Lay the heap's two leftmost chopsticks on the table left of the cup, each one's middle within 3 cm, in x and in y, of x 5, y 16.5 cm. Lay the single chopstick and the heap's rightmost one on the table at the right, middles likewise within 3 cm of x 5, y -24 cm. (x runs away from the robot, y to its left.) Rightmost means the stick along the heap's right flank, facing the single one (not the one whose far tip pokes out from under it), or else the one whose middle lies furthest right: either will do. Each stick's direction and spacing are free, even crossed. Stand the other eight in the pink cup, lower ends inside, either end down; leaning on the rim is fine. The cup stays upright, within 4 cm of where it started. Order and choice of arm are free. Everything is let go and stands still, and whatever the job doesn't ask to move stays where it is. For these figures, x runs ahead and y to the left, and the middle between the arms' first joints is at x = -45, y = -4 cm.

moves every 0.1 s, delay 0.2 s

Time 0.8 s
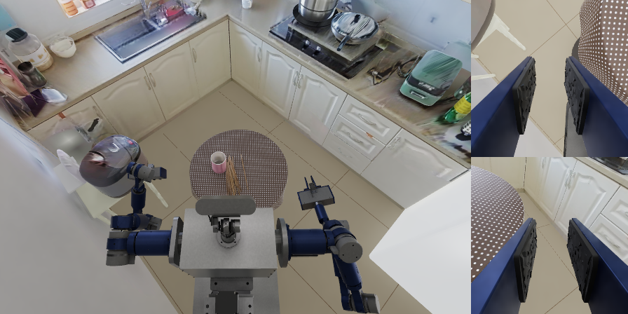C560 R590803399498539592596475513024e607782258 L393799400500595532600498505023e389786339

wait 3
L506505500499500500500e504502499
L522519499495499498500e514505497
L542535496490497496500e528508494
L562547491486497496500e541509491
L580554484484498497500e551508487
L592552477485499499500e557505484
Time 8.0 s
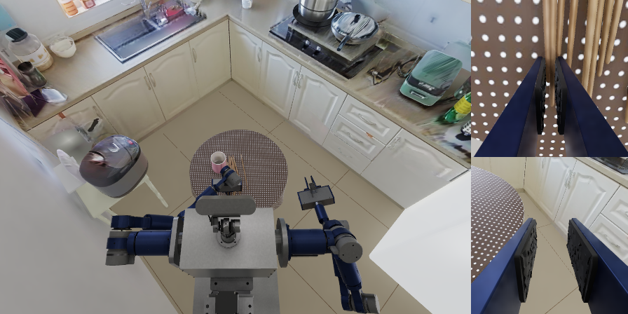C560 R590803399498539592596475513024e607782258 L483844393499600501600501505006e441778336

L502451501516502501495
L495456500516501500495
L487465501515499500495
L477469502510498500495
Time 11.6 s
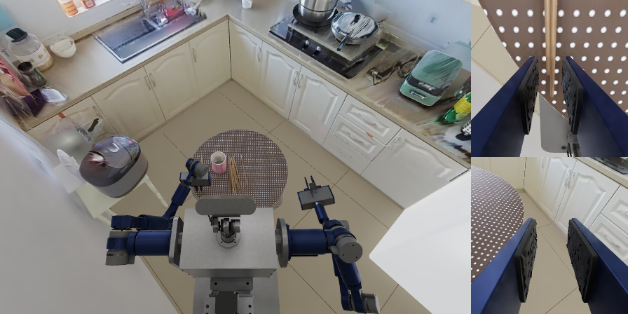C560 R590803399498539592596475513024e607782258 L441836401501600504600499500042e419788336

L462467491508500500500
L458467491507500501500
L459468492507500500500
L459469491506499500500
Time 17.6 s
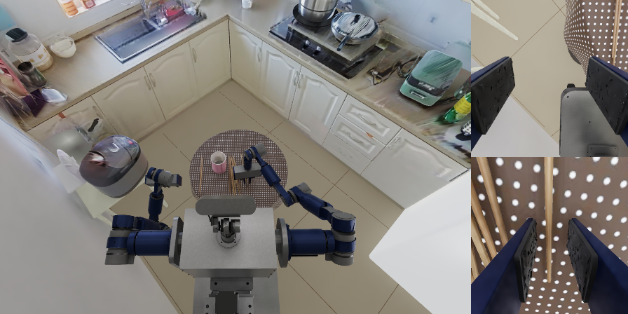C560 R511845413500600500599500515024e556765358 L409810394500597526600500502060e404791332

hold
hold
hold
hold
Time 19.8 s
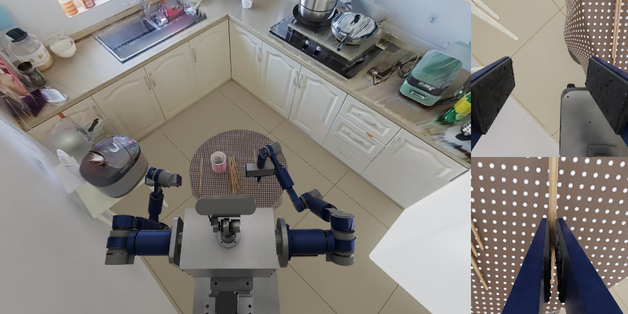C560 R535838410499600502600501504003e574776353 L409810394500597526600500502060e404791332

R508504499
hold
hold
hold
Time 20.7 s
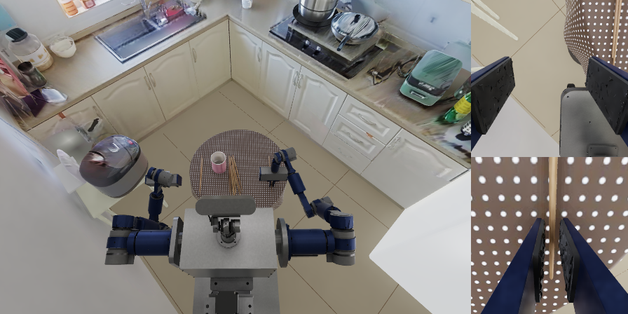C560 R546843408501600500600499500017e583780350 L409810394500597526600500502060e404791332

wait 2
R500494500
R500488500
R487481494500498500500
R474477488500496500500
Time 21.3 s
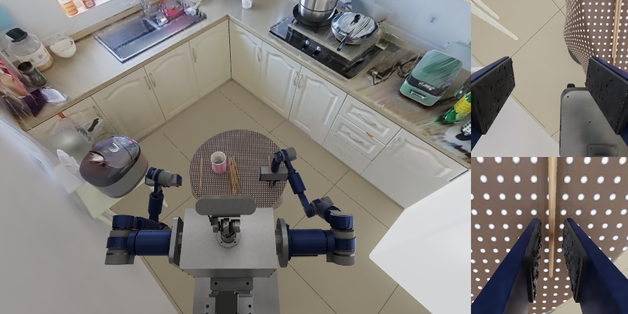C560 R546841408501600500600499500017e582780350 L409810394500597526600500502060e404791332

R469476487500495500500
R469476487500495500500
R482487493
R496497499
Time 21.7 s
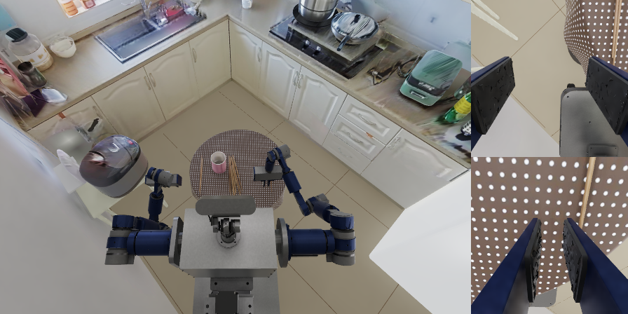C560 R534831403500600499600500507017e577778351 L409810394500597526600500502060e404791332

hold
hold
R480507492500497500500e490500498
R437521474499491500500e467498493
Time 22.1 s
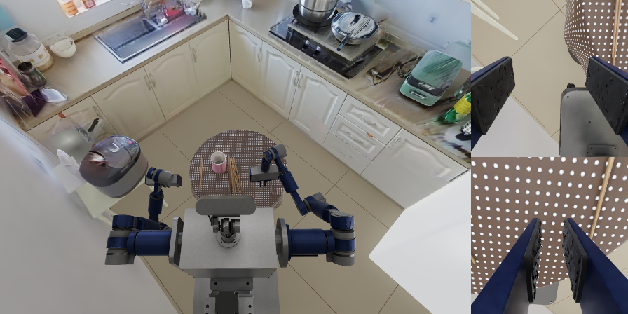C560 R532830402500600500600500508017e572777351 L409810394500597526600500502060e404791332

R408527458500486500500e451494489
R427519463501488500500e461493490
R468506484501494501500e483497496
R494501498
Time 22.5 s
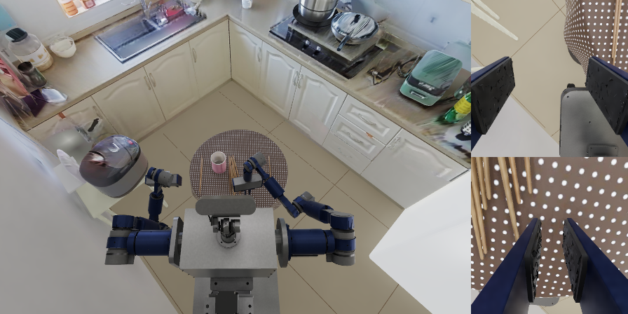C560 R503838389500600500597500524017e562776349 L409810394500597526600500502060e404791332

hold
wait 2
R502506499e501501499
R503518498500501500500e503505495
R504520498e503505494
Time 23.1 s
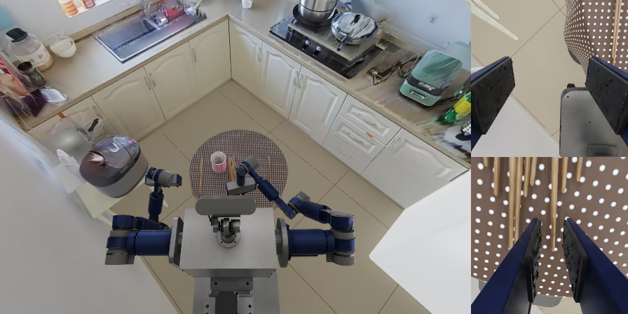C560 R501839388499600500597501524017e559776348 L409810394500597526600500502060e404791332

R502510499e501502497
R500502499
hold
hold
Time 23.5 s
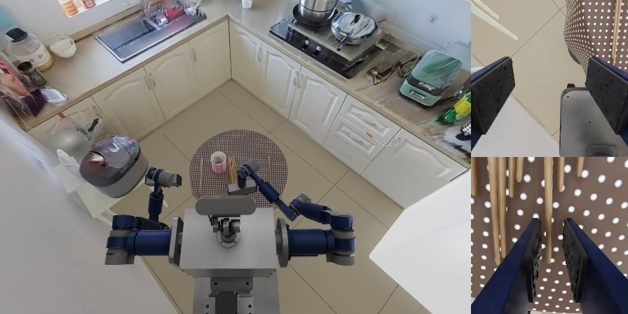C560 R502845388499600500597501523017e560777346 L409810394500597526600500502060e404791332

hold
R500501500
R500502500
R500501500500500500483
R500500500500500500483
R499499499
hold
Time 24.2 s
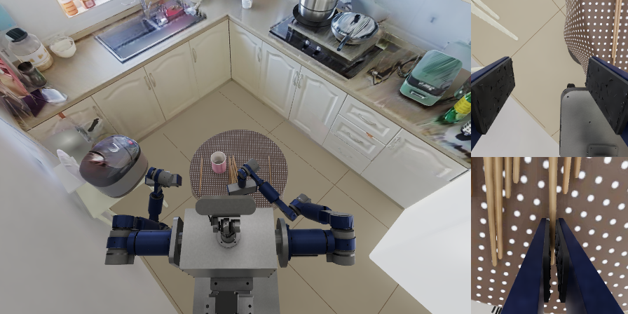C560 R503845388500600500597500524003e560777346 L409810394500597526600500502060e404791332

hold
R500485500
R500470500
R514469507502503500497
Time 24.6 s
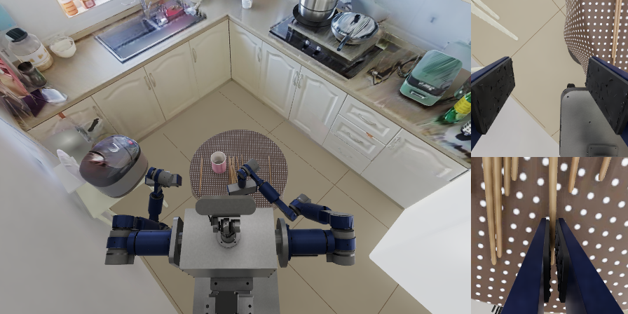C560 R504842388500600500597500523003e561777347 L409810394500597526600500502060e404791332

R530472512503506500497
R536473514503507500497
R536474514503507501497
R520485508502504500497
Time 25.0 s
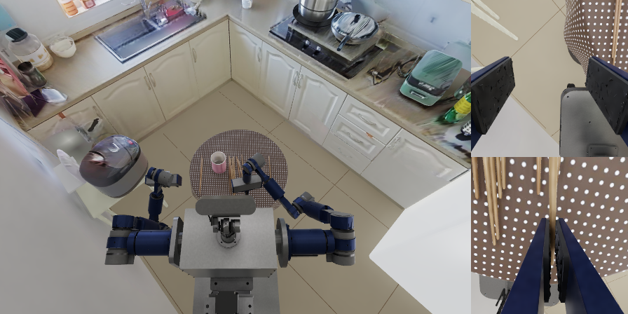C560 R513829392500600503599500517003e565777349 L409810394500597526600500502060e404791332

R504496502
hold
hold
hold
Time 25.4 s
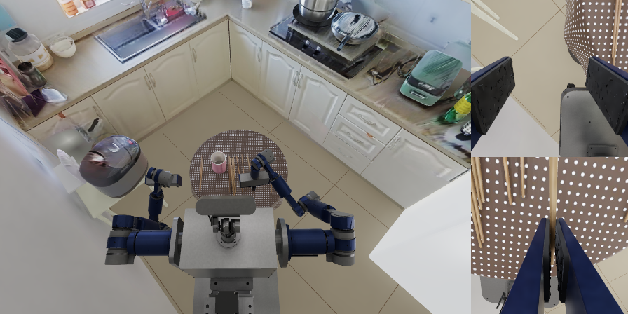C560 R518825394500600505599499513003e571778350 L409810394500597526600500502060e404791332

R521521510498503500497e516506497
R565557526495510500497e543514491
R578562526496513499497e548514489
R544532511498507499497e526507494
R508506501
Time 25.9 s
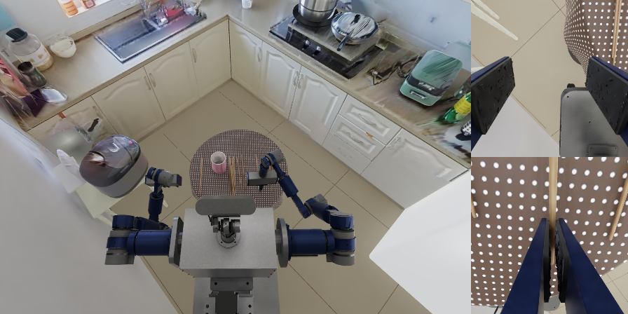C560 R539843402501600500600499501003e579780349 L409810394500597526600500502060e404791332

hold
hold
hold
R500500500500500500515
R500500500500500500515
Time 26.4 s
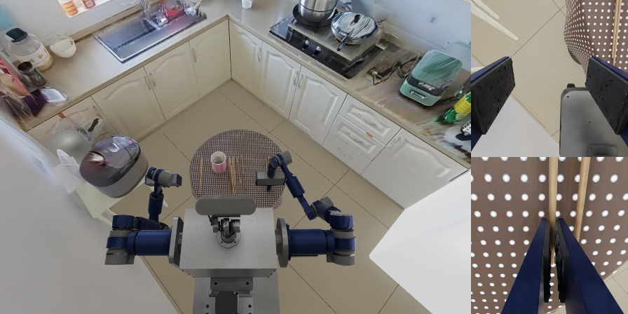C560 R541844402501600500600499500003e584781348 L409810394500597526600500502060e404791332

R500500500500500500506
hold
hold
hold
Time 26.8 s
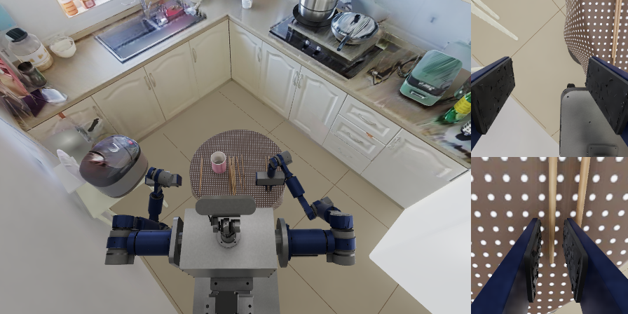C560 R541844402501600500600499500017e584781348 L409810394500597526600500502060e404791332

R500494500
R500488500
R486481496500499500508
R472476491500499500508
R466475489500498500500
R466475489
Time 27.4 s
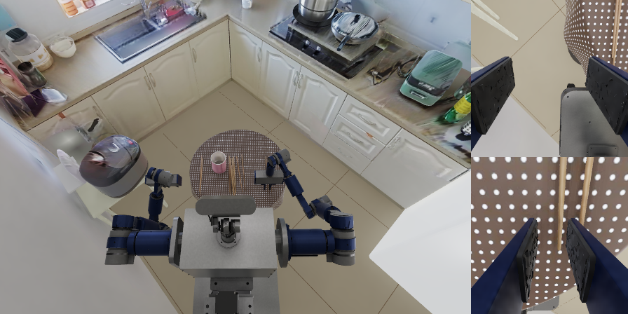C560 R535837400501600500600499501024e580780350 L409810394500597526600500502060e404791332

R481485494
R495496499
hold
hold
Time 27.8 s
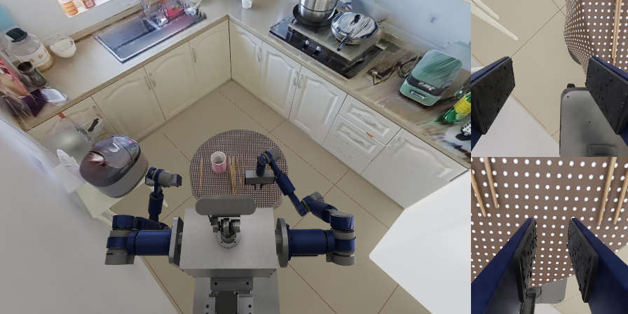C560 R526830397500600500600500503024e573777351 L409810394500597526600500502060e404791332

hold
R492503498e497500500
R471509493499498501500e485497500
R449515486499497501500e472493500
R436517480499497501500e464489499
R438515478500496500500e463487498
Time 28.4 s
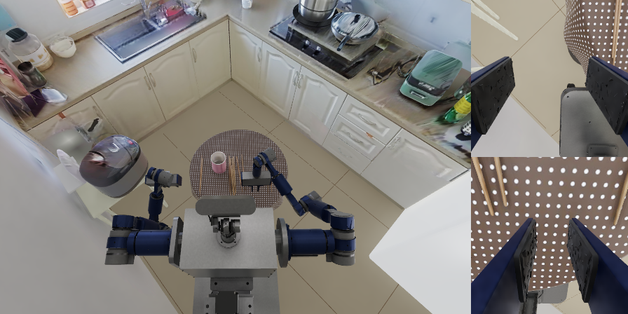C560 R515834394500600499600500504024e567776351 L409810394500597526600500502060e404791332

R449511480502496500500e469487498
R467507486e480492498
R487502495e491496499
R498500499
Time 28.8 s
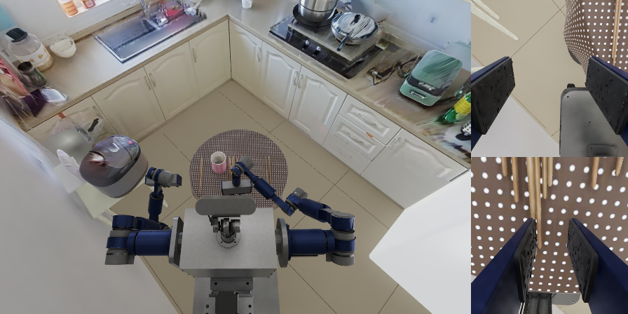C560 R493839386499600500600501510024e556772351 L409810394500597526600500502060e404791332

hold
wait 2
R500506499e499501498
R500517496e500504495
R500518495e500505495
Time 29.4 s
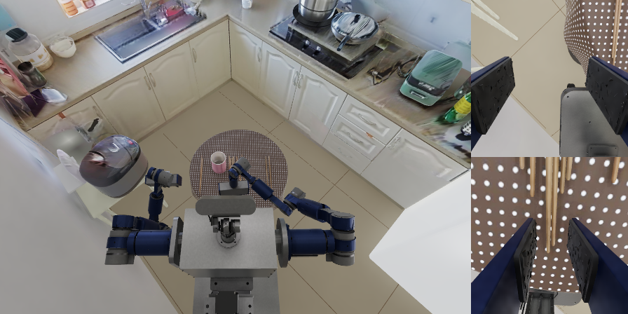C560 R492840386499600500600501509024e554771350 L409810394500597526600500502060e404791332

R500510497e499502497
R500502499
hold
hold
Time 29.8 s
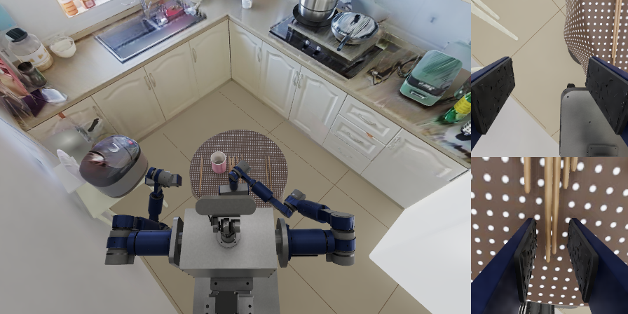C560 R492845384499600500600501509024e554773349 L409810394500597526600500502060e404791332

hold
R500501500
R500502500
R500501500500501499475
R500500500500501499475
R499501500500500500493
R500501500500500501493
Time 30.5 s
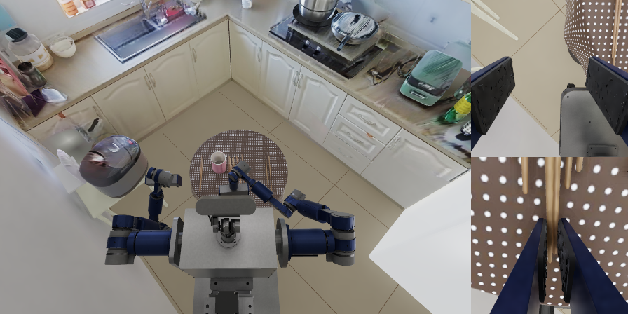C560 R492845385500600500600500508007e554773349 L409810394500597526600500502060e404791332

R500500500500500500493
R500493500
R500486500
R502477501496506504494
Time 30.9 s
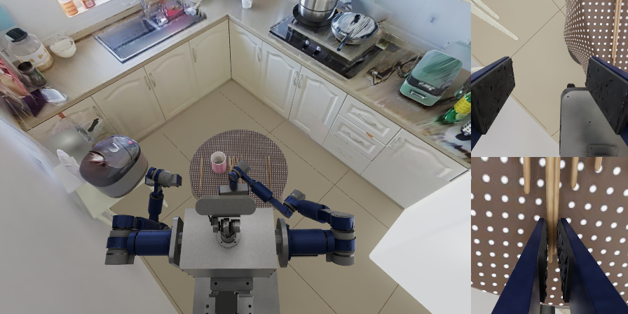C560 R493844384500600500600500509007e555773349 L409810394500597526600500502060e404791332

R504469502492512509494
R505467505491513509494
R504468507491513509494
R501468509491513510494
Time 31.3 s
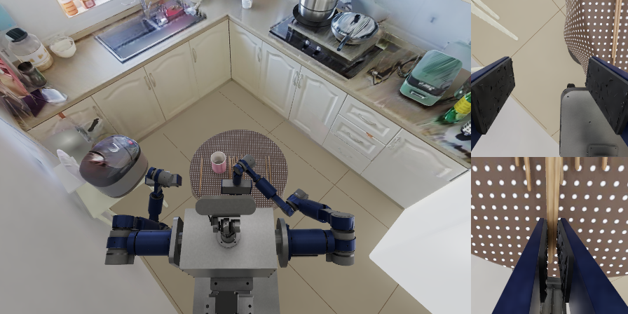C560 R494832385490599491599510495007e557772351 L409810394500597526600500502060e404791332

R501468510491514510494
R500468513491514510494
R498470514491513509494
R497470515491513509494
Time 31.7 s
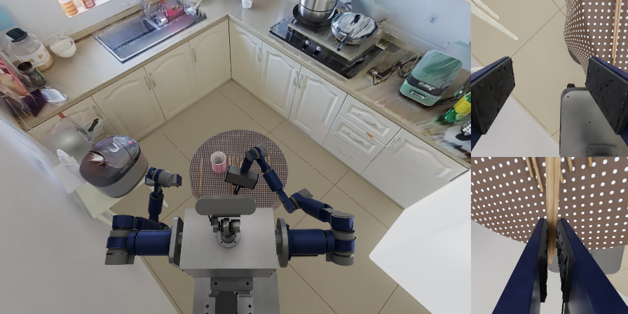C560 R494818389472594482594522473007e559771354 L409810394500597526600500502060e404791332

R496470517491513510494
R494471519491513510494
R493471519491513509494
R492471520491513509494
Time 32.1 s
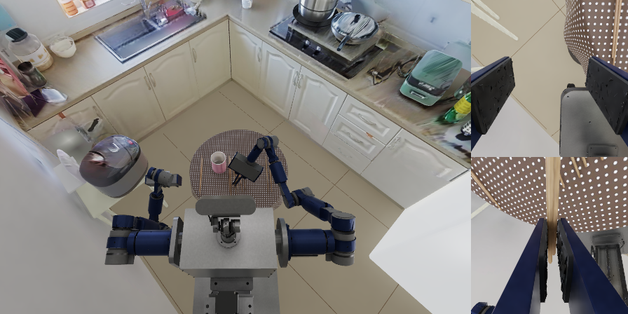C560 R493806397455586477582530451007e559767358 L409810394500597526600500502060e404791332

R491472521491513510494
R490472522491513510494
R489473522491513510494
R487473523492513510494
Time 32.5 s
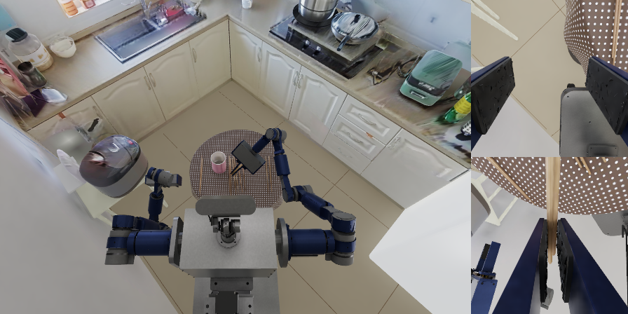C560 R490794406439575476566532432007e558762362 L409810394500597526600500502060e404791332

R486473523491513510494
R485473523491512510494
R484474523491512509494
R482474523491513509494
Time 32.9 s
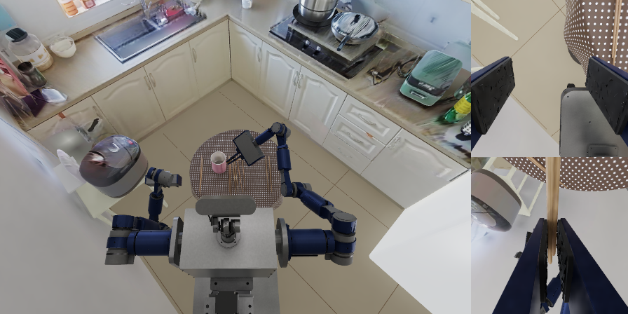C560 R484782417424562481546531417007e556757365 L409810394500597526600500502060e404791332

R481474523491513510494
R480475521491512510494
R478475521491513510494
R477475521491513510494
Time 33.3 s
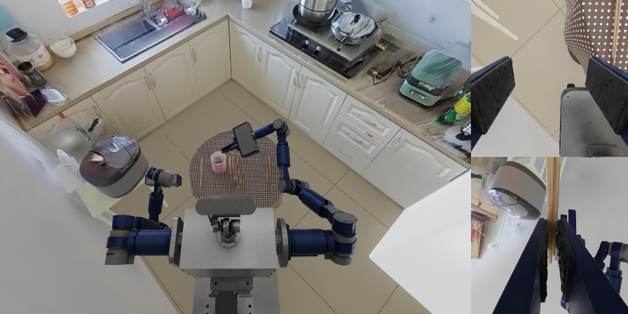C560 R477772427413548490524524406006e552753366 L409810394500597526600500502060e404791332

R476475520491513510494
R475476518491512510494
R473476517491512510494
R472476516491513510494
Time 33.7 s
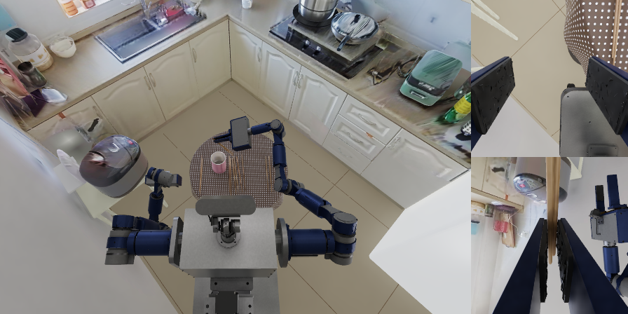C560 R467761436406534503501513401006e546750364 L409810394500597526600500502060e404791332

R471477514491512510494
R483487507495506505494
R495497500
hold
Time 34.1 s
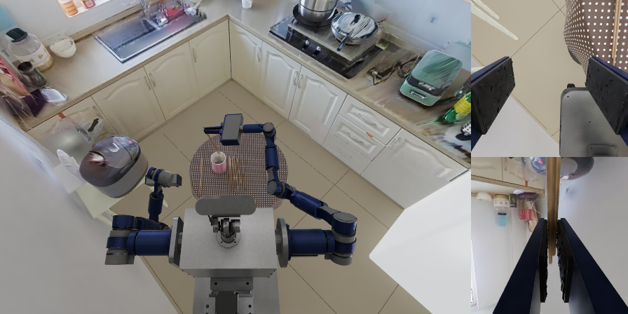C560 R456752442404523515485501401006e540749361 L409810394500597526600500502060e404791332

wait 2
R500510500e501504499
R505533502e506512498
R510558501e511520497
R512570498e514523496
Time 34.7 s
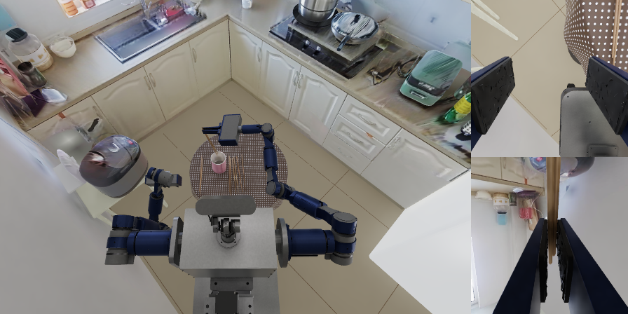C560 R457757442404522514486501401006e541751360 L409810394500597526600500502060e404791332

R512566496e513521496
R509543496e509514497
R504517498e504506498
R501503500
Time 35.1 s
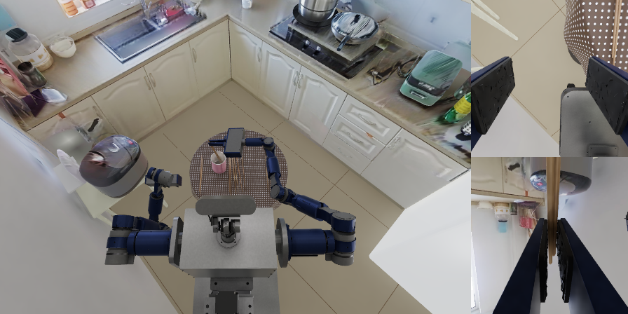C560 R462784441404523514486500401006e545757359 L409810394500597526600500502060e404791332

hold
hold
hold
R499500499500500500526
R499500500500500500526
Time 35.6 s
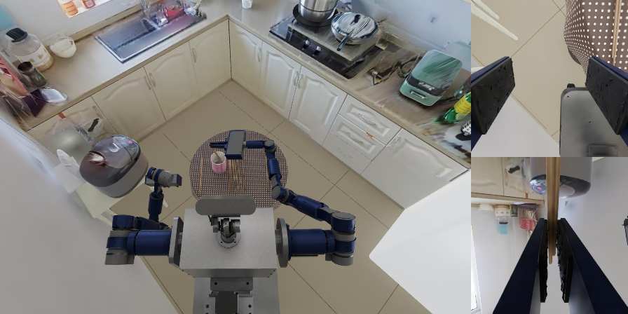C560 R462784441404523514485500401006e546759359 L409810394500597526600500502060e404791332

R500500500500500500511
hold
hold
hold
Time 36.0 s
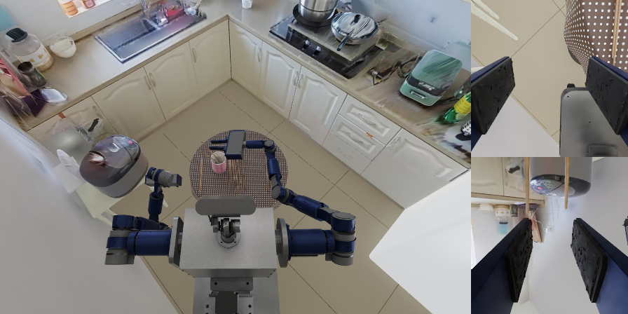C560 R462784441404523515485500401031e546759359 L409810394500597526600500502060e404791332

hold
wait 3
R498503496502498498500e499501499
R494513484507493493500e499502498
R492527470513486485500e499504496
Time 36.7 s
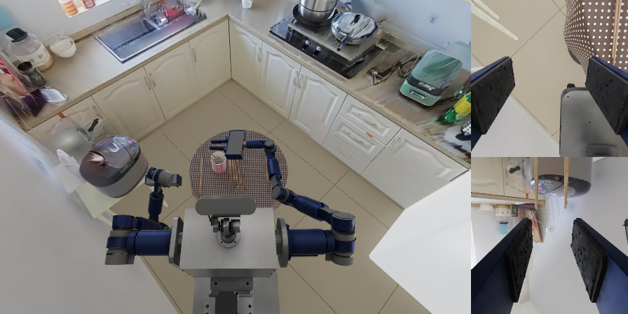C560 R462785440404524514486502401031e546759359 L409810394500597526600500502060e404791332

R493541458519480479500e499505495
R499552450524474475500e499506493
R509559448526469472500e499506493
R520562450527464470500e500505494
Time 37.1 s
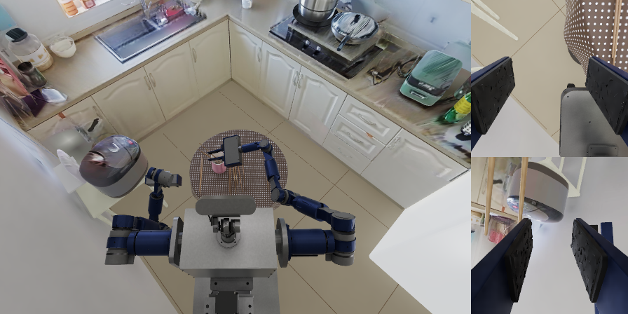C560 R459801423413550497520529406031e545761357 L409810394500597526600500502060e404791332

R533561456527461469500e501506494
R543554465525461470500e501508492
R549546475523462470500e501508492
R550535485520465472500e502507493
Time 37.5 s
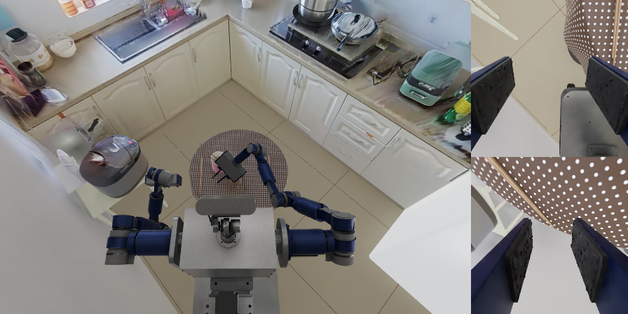C560 R472827404451586485579537451031e545763354 L409810394500597526600500502060e404791332

R546524493516469475500e502506494
R539515499512475480500e501505495
R528508501509482485500e501505496
R516504501505490491500e501503498
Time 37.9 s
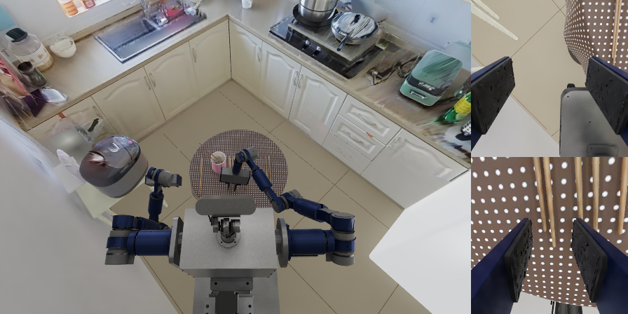C560 R492838400492600495600509502031e546766351 L409810394500597526600500502060e404791332

R506501501502496497500e500501499
hold
hold
hold
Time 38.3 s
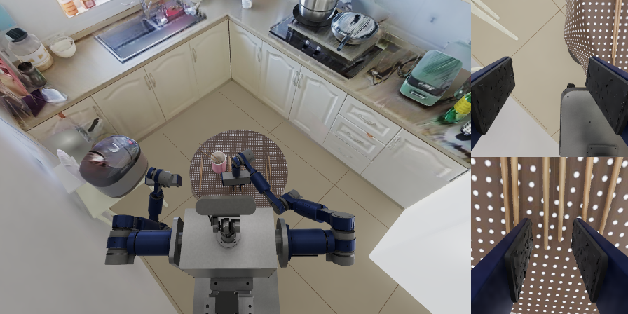C560 R496839400499600500599501511031e546767350 L409810394500597526600500502060e404791332

hold
R500506501e499500500
R500516501e499500500
R500518500500501500500e500500500
R500509500e500500500
R500502500
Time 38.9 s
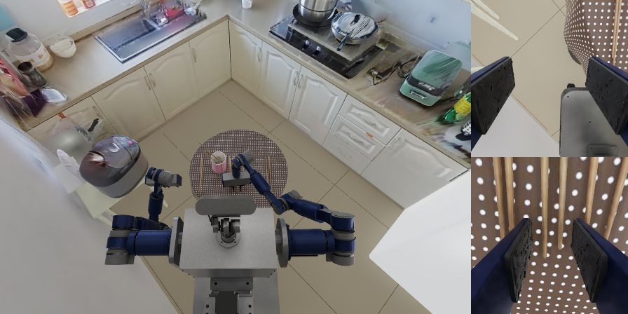C560 R496844401500600500599500511031e546767350 L409810394500597526600500502060e404791332

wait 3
R500501500
R500502500
R500501500500500500468
R500501501500500500468
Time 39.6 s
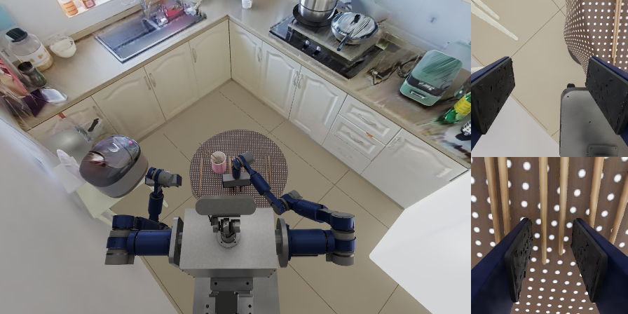C560 R496845401500600500599500511031e546767350 L409810394500597526600500502060e404791332

R500501500500500500491
R500500500500500500494
R500500500500500500494
R500500500500500500495
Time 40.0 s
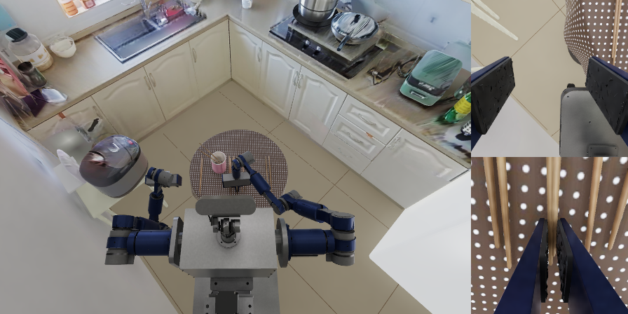C560 R496845401500600500599500510006e546767350 L409810394500597526600500502060e404791332

R500493499
R500486500
R502477500496506504494
R504469501492512508494
R504467503491513509494
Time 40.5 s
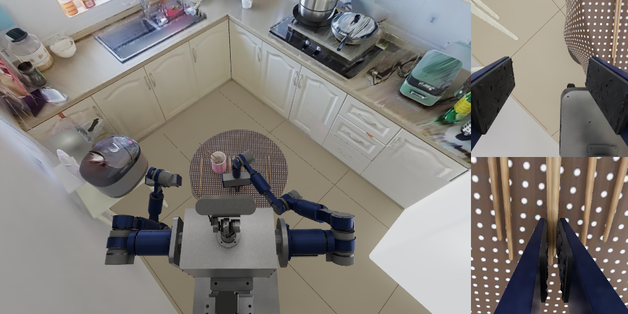C560 R496839400497600497600503507006e547767351 L409810394500597526600500502060e404791332

R503467504491513510494
R501467506491513510494
R500468507491513509494
R498468508492513509494
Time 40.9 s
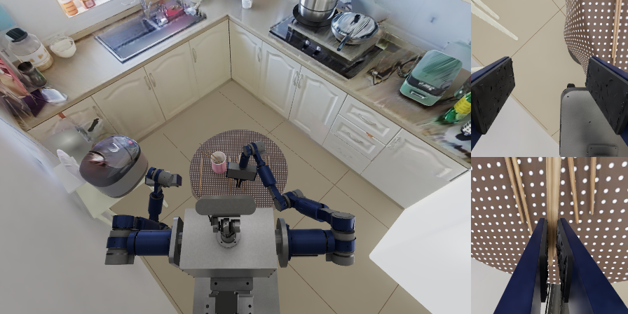C560 R498825402481597485598516485006e549765354 L409810394500597526600500502060e404791332

R497469509492513510494
R496469511491513510494
R495470512491513510494
R493470512491513510494
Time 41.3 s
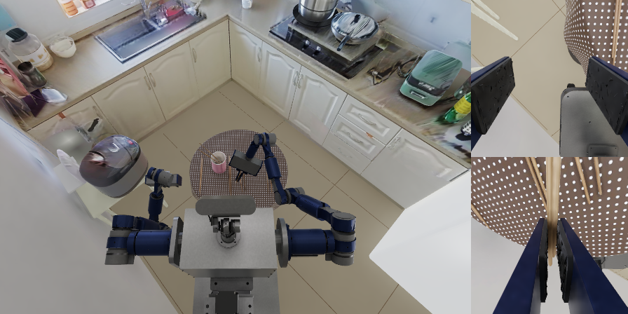C560 R496812406464591478589527463006e549761359 L409810394500597526600500502060e404791332

R492470513491513510494
R491470514491513510494
R490471514491513510494
R488472515492513510494
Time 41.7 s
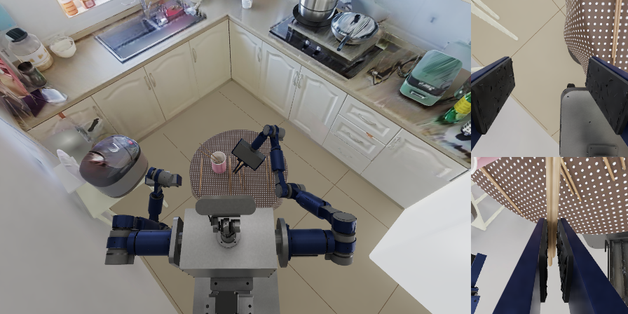C560 R493799411446581475575532442006e550755363 L409810394500597526600500502060e404791332

R487472516492513510494
R486472516491513510494
R485473516491513509494
R484473516491512509494
